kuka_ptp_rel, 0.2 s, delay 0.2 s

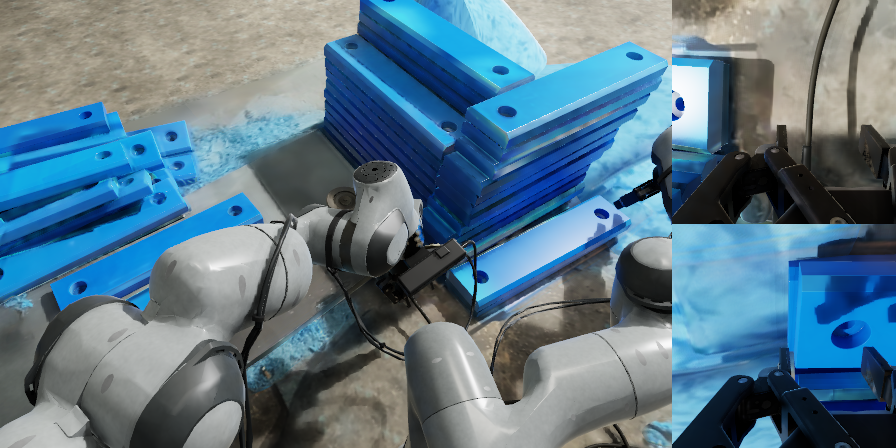R joints 72 -79 -109 -51 -48 107 -64, 249 -1039 89, 40 3 -92, -1 100 2, 55. L joints -52 38 -15 -88 -11 133 -58, 272 -426 109, -20 -25 -95, -6 97 -24, 56. Camera -110 -20 939, 57 -32 -76, -49 -87 0

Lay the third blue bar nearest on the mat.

R: PTP_REL {A1 0.55, A2 -0.95, A3 -0.27, A4 0.43, A5 -0.40, A6 0.81, A7 -0.06}
R: GRIP(55.0)
L: PTP_REL {A1 -0.58, A2 1.69, A3 0.18, A4 2.53, A5 0.38, A6 -0.80, A7 -0.41}
L: GRIP(55.4)
